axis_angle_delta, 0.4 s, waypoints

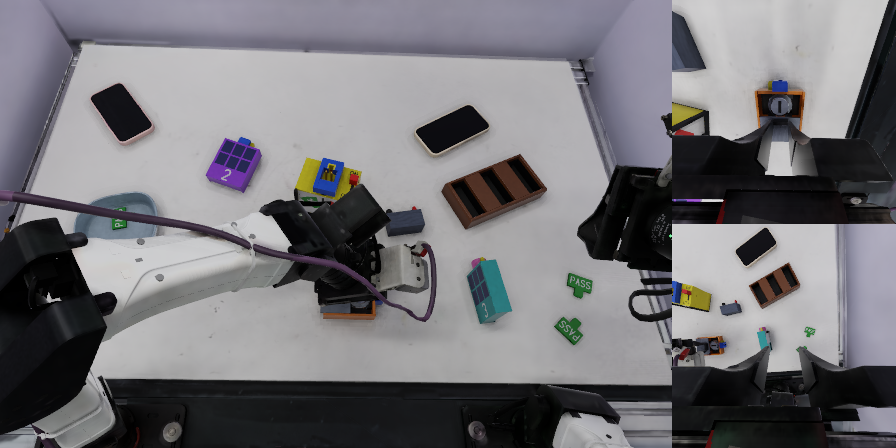R 216 -331 251, 71 -5 -70, -7 -100 0, 49. L 201 -32 43, 0 -46 -89, -100 0 -1, 26. Camera -2 8 698, 44 -3 -90, 0 -100 3

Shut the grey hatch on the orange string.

right position: 0.0 0.0 0.0; gripper: 4.9
left position: -0.4 -2.4 -1.2; rotation: 0.95 0.27 0.17 2.8; gripper: 0.0
